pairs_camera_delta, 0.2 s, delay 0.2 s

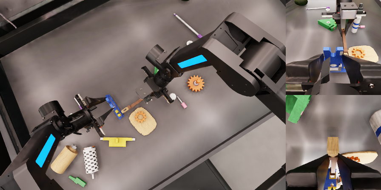R 25 -4 745, -39 47 79, 59 79 -18, 13. L -127 37 671, 71 -39 58, 58 80 -17, 40. Camera 767, -1 -19 -98

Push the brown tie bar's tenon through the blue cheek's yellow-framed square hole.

R: position x=-5 y=+4 z=-2 rotation rx=+0.0 ry=-0.1 rz=+0.0 grip=-13 | L: position x=+0 y=+0 z=+0 rotation rx=+0.0 ry=+0.1 rz=+0.0 grip=-40
